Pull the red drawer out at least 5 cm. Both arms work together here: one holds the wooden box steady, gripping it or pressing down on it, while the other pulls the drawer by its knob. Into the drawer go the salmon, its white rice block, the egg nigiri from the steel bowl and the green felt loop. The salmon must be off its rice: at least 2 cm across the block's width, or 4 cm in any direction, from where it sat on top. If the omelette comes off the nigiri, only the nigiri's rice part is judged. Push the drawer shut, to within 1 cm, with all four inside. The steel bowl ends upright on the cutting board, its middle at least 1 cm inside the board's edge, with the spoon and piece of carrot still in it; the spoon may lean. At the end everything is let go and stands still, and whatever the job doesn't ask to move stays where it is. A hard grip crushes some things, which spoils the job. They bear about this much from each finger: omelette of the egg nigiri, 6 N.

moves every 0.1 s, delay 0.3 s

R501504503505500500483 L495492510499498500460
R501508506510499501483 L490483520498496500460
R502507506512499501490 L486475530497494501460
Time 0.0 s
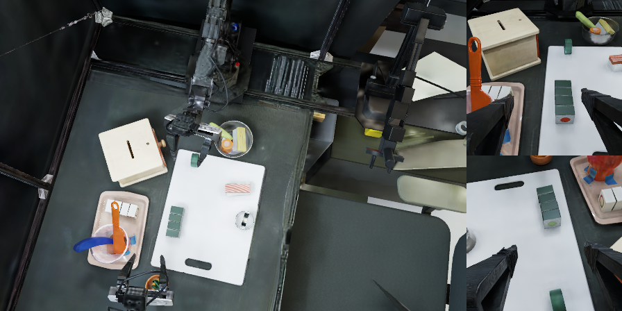C576 R478780315480550416405512529061 L452773259506533594600504492062

R503504503510498501500 L483471534498493501471
R503502502509498501500 L484470535498493500484
R503499499505498501500 L488477524499495499500
R503499499505498500500 L488479526498495499500
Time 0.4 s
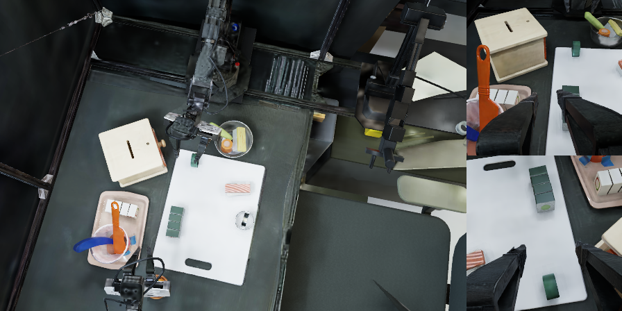C576 R478784318479560423405508531045 L449769265502538593600505496009

R504499500507497500500 L486479531497495500500
R504500500508497500500 L482476537497493500500
R503499499505498500500 L486479526498494501500
R503499499506498500500 L486482527497495502500
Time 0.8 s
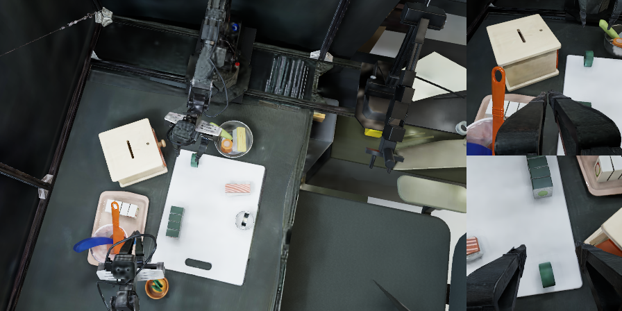C576 R478787320480567429405504531045 L445764275497542591600504501000

R504500499507498499500 L484485532496496504500
R504501499509497499500 L481484539495495502500
R503499498506497500500 L486486527497496501500
R503499498506498500500 L485491526496496500500
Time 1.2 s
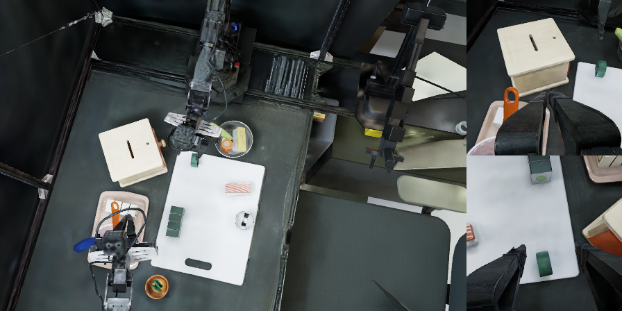C576 R478789321481574436405502530045 L439761284492549587600503507000

R503500499508498499500 L485495531495496499500
R504502500510497498500 L481498537493495499500
R503499498506497499500 L486494526496497499500
R502499498506498499500 L487496526496497499500
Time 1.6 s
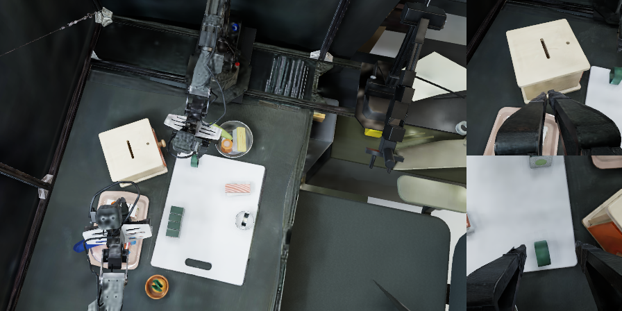C576 R479791323483581444404500529045 L435762295488556582599504512000

R502501498508498498500 L485499530495497499500
R502503499511497498500 L482503535494497498500
R501500498507498499500 L487496525497498499500
R501501499509498498500 L486499522496497499500
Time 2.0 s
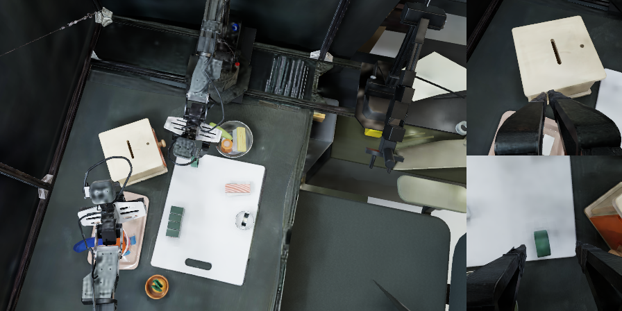C576 R480794324486587454404499527045 L430766305486564575599503516000

R502503499513497496500 L488503525495498498500
R501502498510498497500 L489502520496498499500
R500503498511498496500 L492504515496499498500
R500505499514497495500 L494508514494499498500
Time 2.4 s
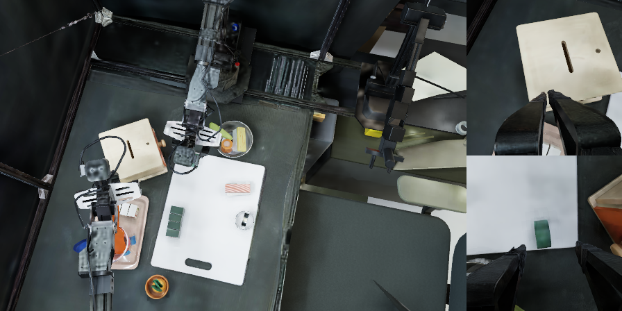C576 R480796326490593466403498524045 L425773313485572568598503519000

R500508500518497493500 L495513512492499498500
R500507500518497492500 L496514509492500498500
R500503498512498494500 L498502507496500499500
R500498497504499497500 L497498505498500499500
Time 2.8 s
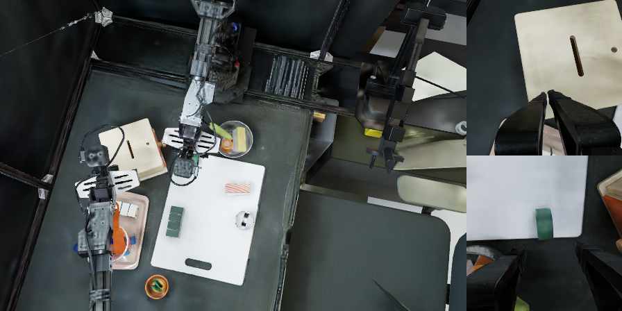C576 R481800327496599484402499521045 L423783318487580559598502520000

R500495496 L496496504498500499500
R500495496 L497493504
R499495496 L497491504500500499500
R499495496 L497491504500500499500
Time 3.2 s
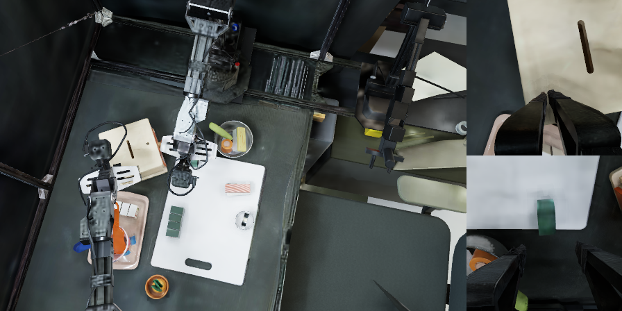C576 R481802328502600498402502519045 L423791319489586550598501520000

R500495496 L497493504499500500500
R500494496 L498493502
R500494496 L498496502500500500500
R500495496 L498498501500500499500
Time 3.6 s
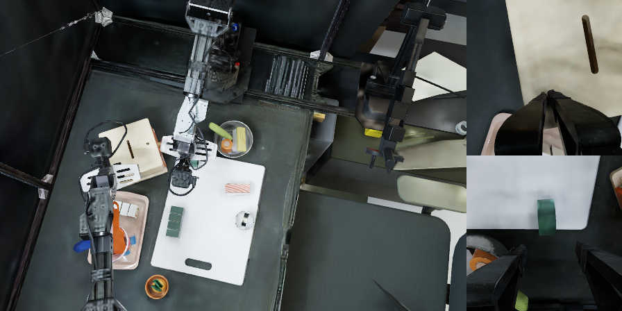C576 R481802328502600498402503519045 L423794320490588546598500520000

R500494496 L498502500498500499500
R499495496 L497503499497500499500
R500495496 L498505499
R499494496 L498504499
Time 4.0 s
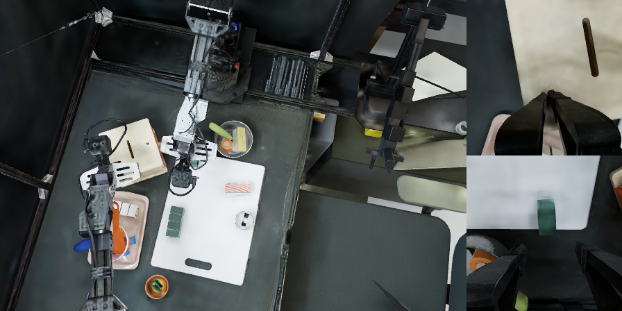C576 R481802328502600498402503519045 L423794320490589545598500521000

R499495496 L498503498
R500494496 L498504498
R500494496 L498503498
R499494496 L498504498
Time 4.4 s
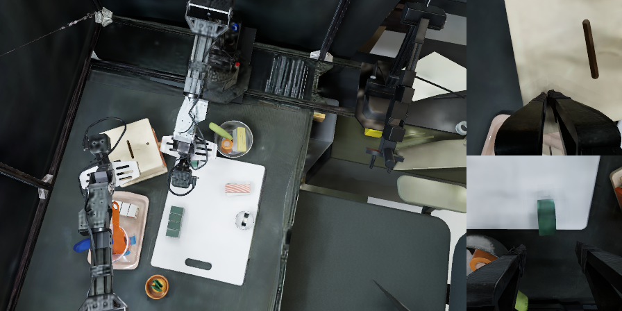C576 R481802328502600498402503519045 L422794321491589544598500521000

R499494496 L498504497
R500494496 L498504498
R500495496 L498503498
R500495496 L498503498
R499494496 L498504497
R500494496 L498503498
R500495497 L498504497
R499495497 L498504498
R499495497 L498504498
R500495497 L498503498
R500495497 L498504497
R500495497 L497504497
R500496498 L498504497
R499495497 L498504497
R500495497 L498504497
R499495497 L498504497
R499495497 L498503498
R500495498 L498503497
R500495498 L498504497
R500495497 L498503497
R500496497 L498504497
R500495497 L498503498
R500507497499498500500 L498503497
R501518497499496500500 L498505497
R500526498499497501500 L498504497
R502528501 L498503498
R502523501 L498503498
R502520501 L498503497
R502511500 L498504497
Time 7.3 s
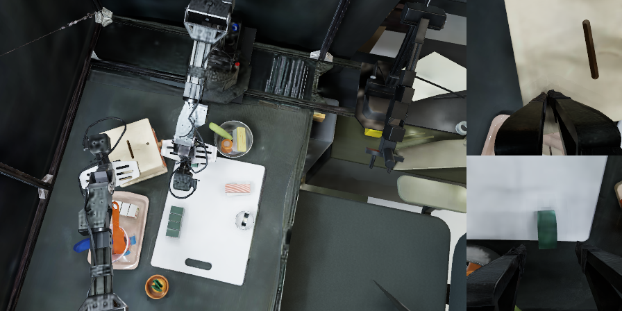C576 R481808327502600497401503517045 L422794321491589544598500521000

R502505501 L498503498
R502501502 L498504497
R503500502 L498505497
R502500501500499500495 L498505497
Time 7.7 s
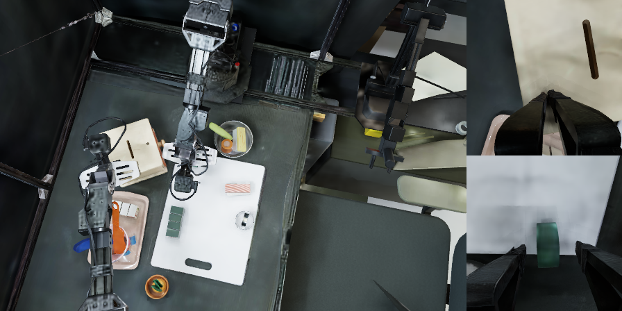C576 R481814326502600497401503517045 L422794321491589544598500521000

R502500501500499500495 L497503497
R502500501500499500492 L498503498
R502500501500499500492 L499504498
R502500501500499500492 L498504497
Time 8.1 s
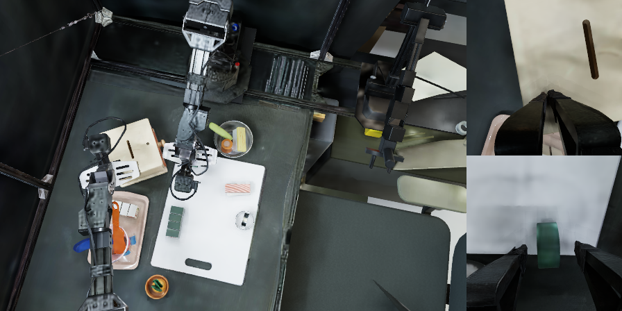C576 R481815327502600497401502517042 L422794321491589544598500521000

R502500501500499500492 L498504497
R502500501500499500492 L498504497
R502499501500499500492 L498504497
R502500501500499500492 L498504497
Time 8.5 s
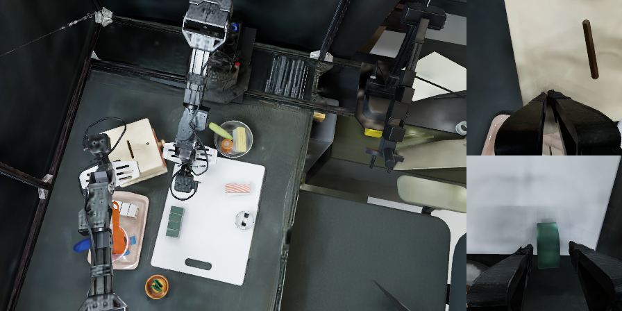C576 R481815326502600497401502517031 L422794321491589544598500521000

R502500501500499500492 L498503498
R502500502500499500492 L497503497
R502500501500499500492 L498503498
R502499501500499500495 L498503498
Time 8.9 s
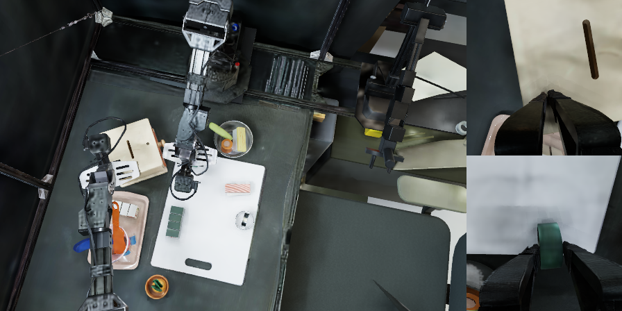C576 R481815326502600497401502517020 L422794321491589544598500521000

R502499501500499500495 L498504497
R503489497500499500506 L498504497
R504480491 L498503497
R506475481 L498503498
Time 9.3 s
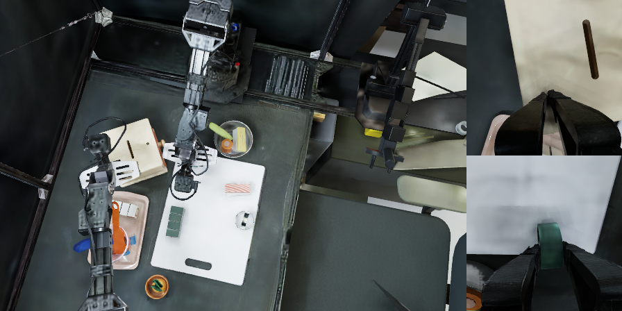C576 R481815326502600497401502517018 L422794321491589544598500521000

R507474470 L498503498
R508481464498498500500 L498504497
R509491461499497500500 L498505497
R508499464 L498503498
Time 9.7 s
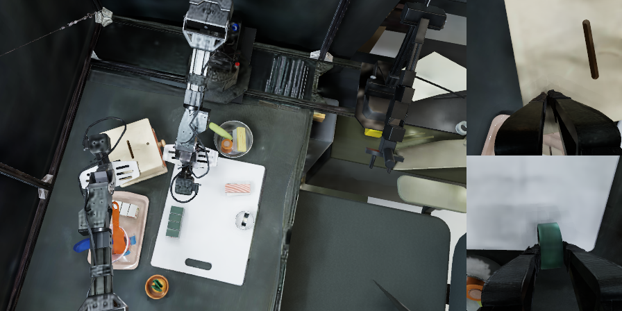C576 R482810324502600498401503516018 L422794321491589544598500521000

R508503468 L499503498
R506509477 L498503498
R505512483 L498503498
R503512489 L498504497
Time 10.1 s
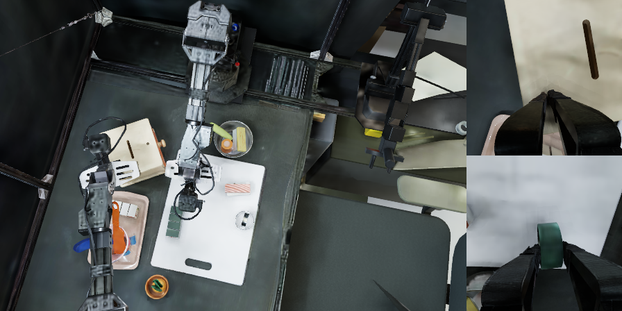C576 R484809312502600498401503514018 L422794321491589544598500521000

R503509492 L498504497
R502503494 L498504498
R502500496 L498504497
R502500497499499500520 L498504497
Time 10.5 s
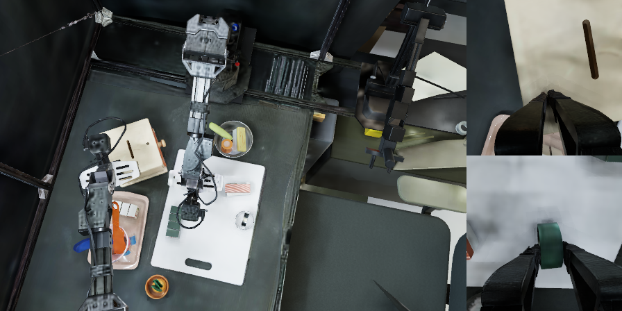C576 R485814308503600499401503514018 L422794321491589544598500521000

R502500498499499500520 L498503498
R502498498499499500512 L498503498
R502497498 L498504497
R502497498 L498503498
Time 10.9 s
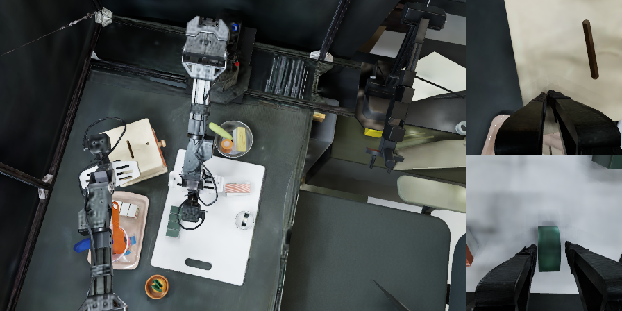C576 R485815307502600498401503514031 L422794321491589544598500521000

R502497498 L498504497
R501496498 L498505497
R501482500498501501500 L498503498
R500468502498502501500 L498503497
R499454505497506502500 L498504497
R498446506495510504500 L498505497
R496455511493514505507 L498504497
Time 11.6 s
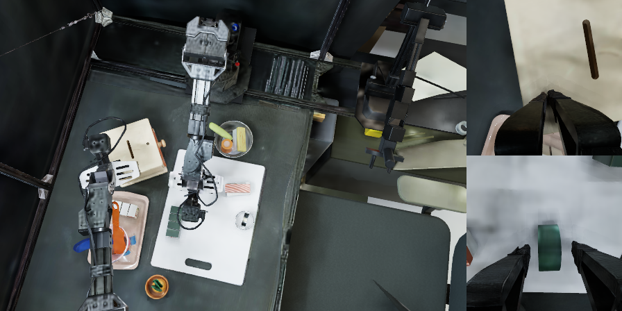C576 R485814308502600499401502515037 L422794321491589544598500521000

R495464514492517506507 L498504497
R494476518493519506505 L498504497
R493483520494519507500 L498504497
R493487520494519506500 L498504497
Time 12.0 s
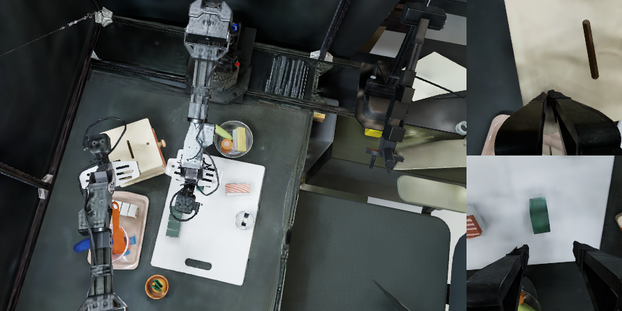C576 R484801311498600495404499529042 L422794321491589544598500521000

R494487519493518507500 L498503498
R493488520493518507500 L499503498
R491491520493519506500 L498503498
R488493520493519506500 L498503498
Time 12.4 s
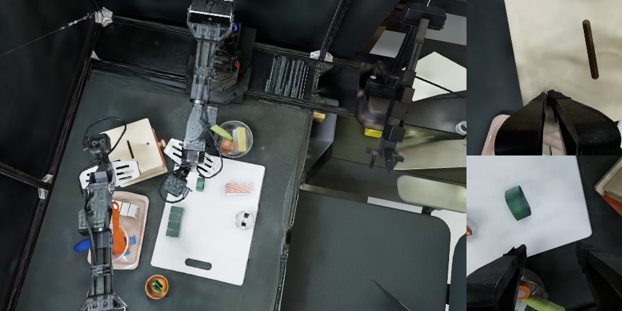C576 R481796316489599491415495553044 L422794321491589544598500521000

R487495521493519506500 L499505498
R483498522493519506500 L498503498
R480500523492519506500 L498503498
R476503522492519506500 L498504497
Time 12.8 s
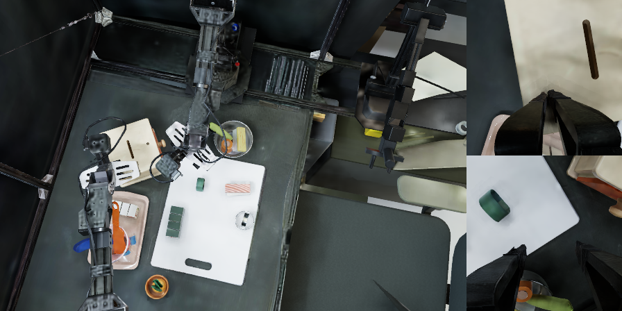C576 R477794322479597488431494572044 L422794321491589544598500521000

R476504520493517506500 L498504497
R480504516495513505500 L498504497
R483504512496509504500 L498503498
R486504510496507503500 L497504497
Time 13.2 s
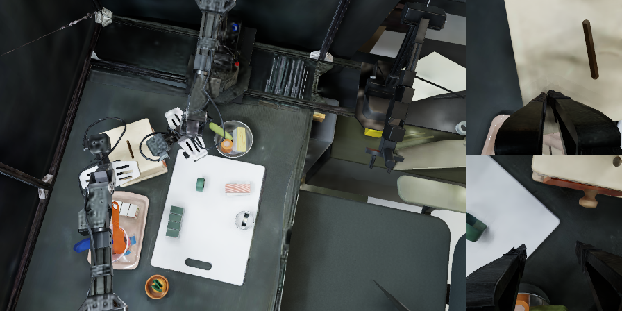C576 R470795329470594486451497587044 L422794321491589544598500521000

R487503509496506502500 L498503498
R489502508497505502500 L498504497
R491502506498505502500 L498505497
R491502505498504502500 L498504497
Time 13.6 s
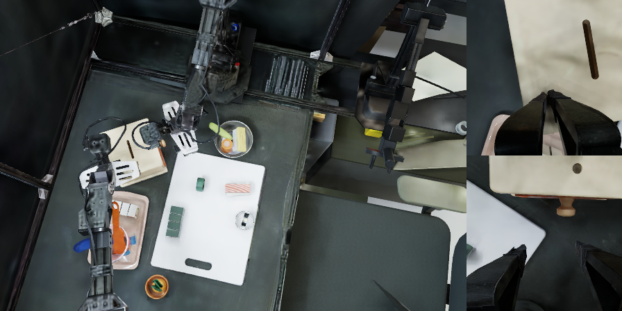C576 R464797333465592485461500592044 L422794321491589544598500521000

R491502505498504502500 L499503498
R492502507498504502500 L498503498
R494501505498503501500 L498503498
R496501504 L499503497
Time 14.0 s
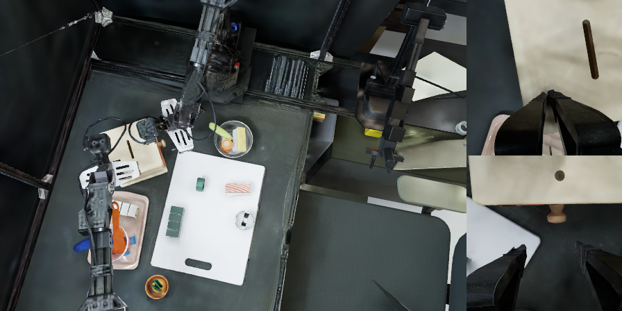C576 R462798334463592485466502594044 L422794321491589544598500521000

R497499501 L498503498
R498499501 L497504498
R498499501 L498504497
L498504497
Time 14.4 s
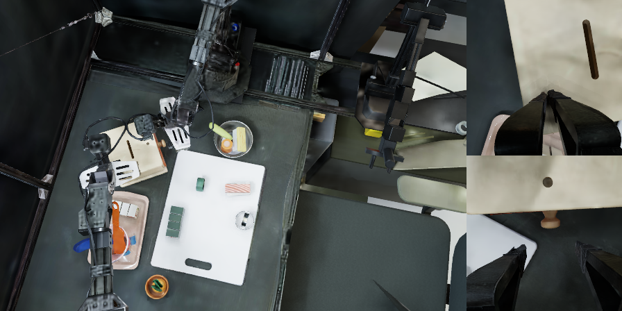C576 R460799335462591484469503595044 L422794321491589544598500521000

R498499501 L498503498
L497504497
L498503498
L498504497
L498504497
L498504497
L499505497
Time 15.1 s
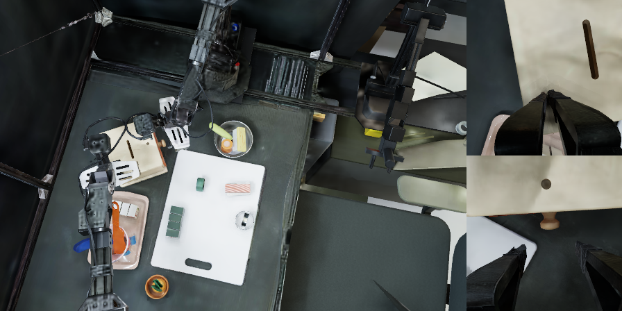C576 R459798336461591484470504595044 L422794321491589544598500521000

L498504497
L498503498
L498504497
R497510499 L498506497
R494520498 L498509497
R491527497 L498509497
R490530497 L498509496
R491528497501499500500 L498508495
R492525496 L499507496
R495517498 L498507496
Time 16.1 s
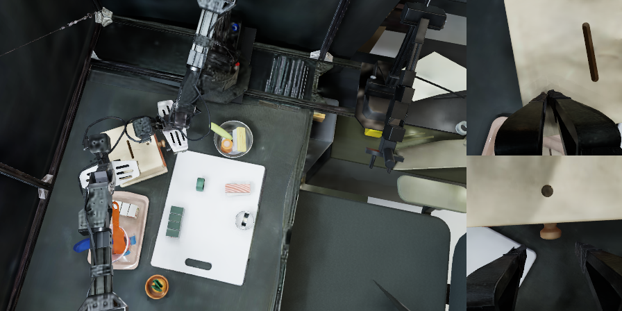C576 R457805335461591484469504595044 L422794322491589545598500521000

R498508499 L500508495
R500503500500500500467 L498508495
R501502500500501500467 L498507496
R501502501500501500479 L499508495
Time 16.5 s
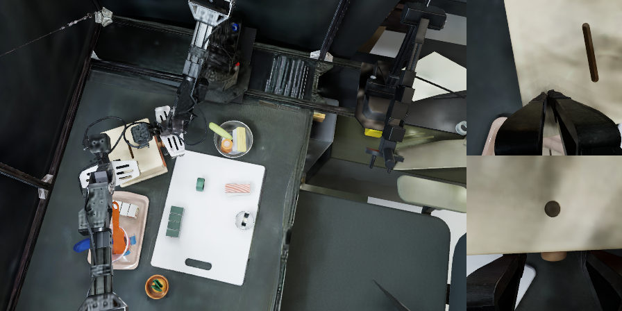C576 R455812334461591484468503595044 L422794322491589545598500521000

R500502500500501500490 L499508496
R501501500500500499490 L498508495
R501502500500500499490 L499508495
R511502503 L498508495
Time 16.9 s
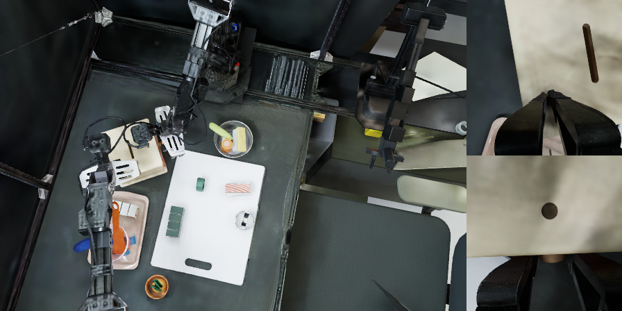C576 R454812334461591484468503595023 L422794322491589545598500521000

R520502507 L498508495
R528501509 L498508495
R532502511 L498508495
R532502511 L498508495
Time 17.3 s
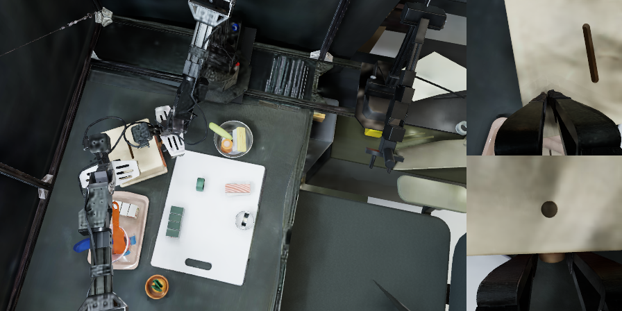C576 R455812334461590483468504595023 L422794322491589545598500521000

R531501510 L498508495
R529501510 L499508495
R526501508 L498507495
R522501507 L498507495
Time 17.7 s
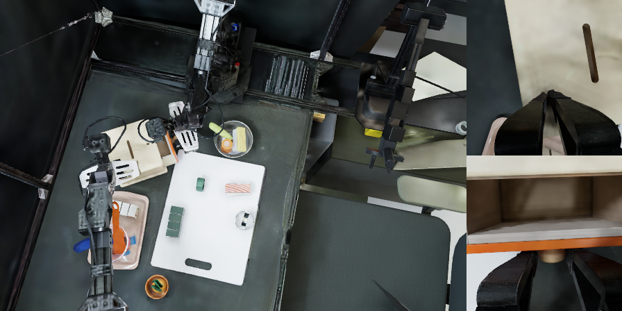C576 R465812338461591483468504595023 L422794322491589545598500521000

R514501504 L498508495
R512501504 L499508495
R511501503 L498508495
R512501503 L499507495
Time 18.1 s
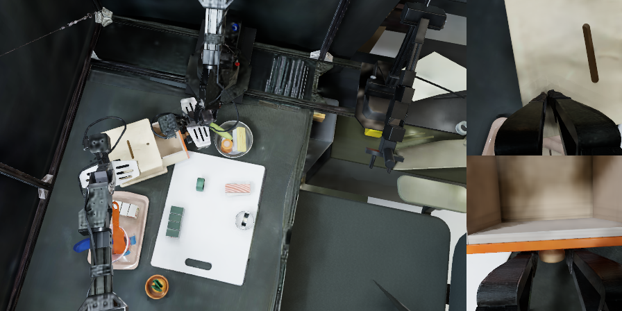C576 R473812341461591484468504595023 L422794322491589545598500521000

R511501504 L499508495
R511501504 L498508495
R511501503 L498508495
R509501503 L500508495
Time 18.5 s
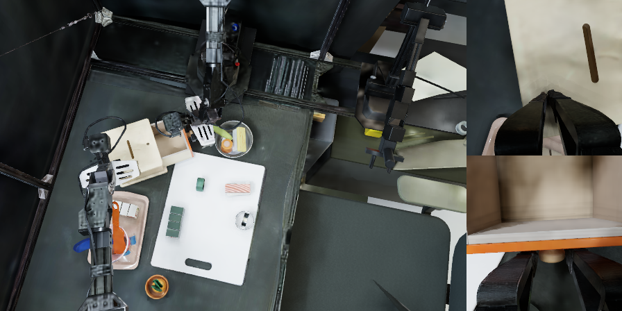C576 R476812342461591484468504595023 L422794322491589545598500521000

R507501502 L498507495
R507501502 L499507495
R507501501 L498508494
R506501501 L498508494497500500500
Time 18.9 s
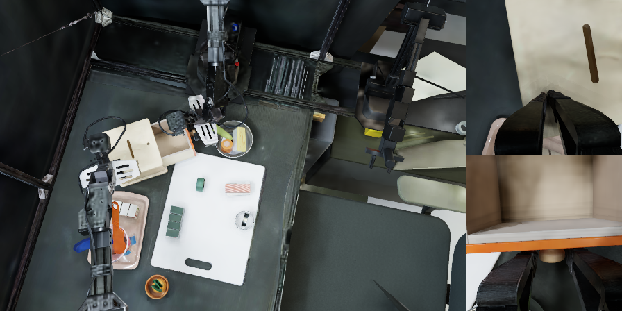C576 R477812342460590483469504595023 L422794322491588546598499521000

R506501501 L498508494
R506501501 L498507495
R506501501 L498507495
R506501501 L498509494497500500500
R506501501 L498507494
R506501501 L498507494
R506501500 L498507495
R506501501 L497508494497500500500
R506501501 L497507494
R506501500 L498507494
R506501501 L498508494
R506501501 L497507494
R506501500 L498508494497500500500
R506501501 L498508494497500500500
R506501500 L498508494497500500500
R506502501 L498508494497500500500
R506501500 L498508494497500500500
R506501501 L498507494
R506501501501500499514 L498507494
R506502501501500499514 L498507494
R506501500500499500510 L498508494
R503501500 L497507495
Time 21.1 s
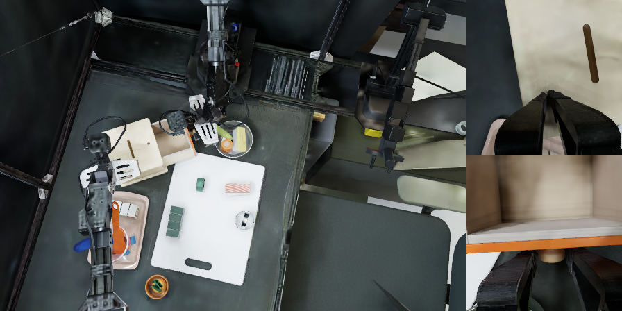C576 R478812342460590483469504595024 L423794322491588546598499520000

R502501501 L498507494
R502501501 L498507494
R502501501 L498507494
R506487502 L497496492
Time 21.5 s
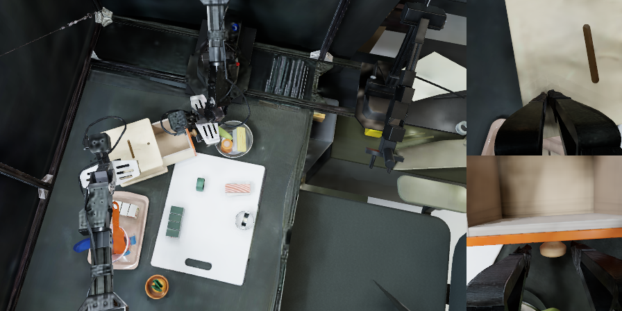C576 R479812342461590483469504595035 L423794322491588546598499520000

R511473502501500499500 L497484490
R523458493501503495500 L496467487
R532451484500505492500 L495450485
R532462474500507490500 L495440487
R529476468501507490500 L495429490506500501500
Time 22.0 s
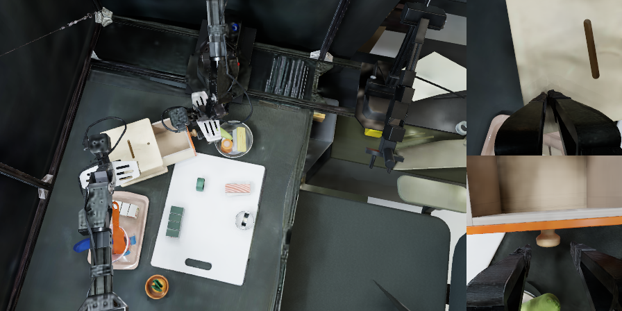C576 R481807343461591485470503595035 L423794320491590543598500520000

R526484464501507490500 L496430490507500501500
R518490474501505493500 L496442494507500501500
R517495472501505493500 L495446488507500501530
R518497467501506492500 L495449481506500501530
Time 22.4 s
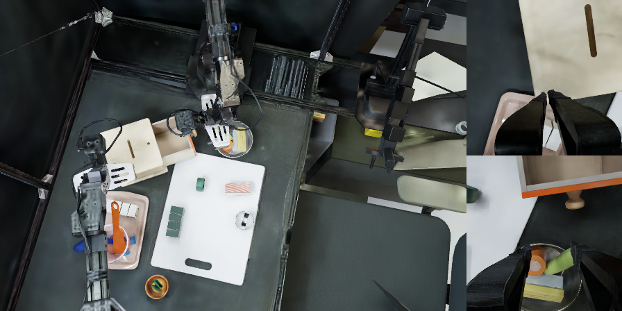C576 R490795335470595488478505598035 L422785315492593537598500521000

R521498461501508491500 L494445475506500501521
R515497471501506493500 L496455480505500501500
R515500471500506493500 L495462474505500501500
R517503467500507493500 L496465466504501501500
